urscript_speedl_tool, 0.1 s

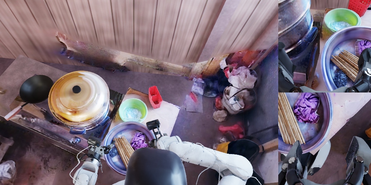R 127 1109 282, -12 93 36, 95 0 33, 89. L -178 1132 306, 26 28 93, 96 3 -28, 120. Camera 1341, 2 88 47, 100 -2 0

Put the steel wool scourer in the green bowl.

speedl(in_tool([0.003, 0.005, 0.006, 0.08, 0.01, -0.06]), a=5) # right
rq_move(64) # right
speedl(in_tool([-0.039, 0.051, 0.011, -0.25, -0.47, 0.31]), a=5) # left
rq_move(9) # left
